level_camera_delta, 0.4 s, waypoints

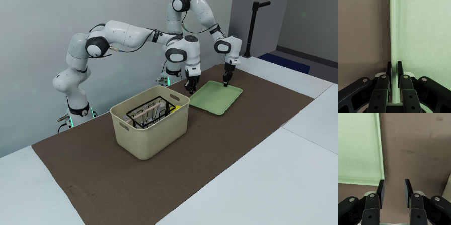R 138 767 1333, 9 98 17, -58 19 -79, 33. L 415 915 1678, -12 98 -16, -56 -20 -81, 12. Camera 935, 0 57 82, 100 0 0

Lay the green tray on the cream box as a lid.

R562601540500499497500 L506495504502502498488
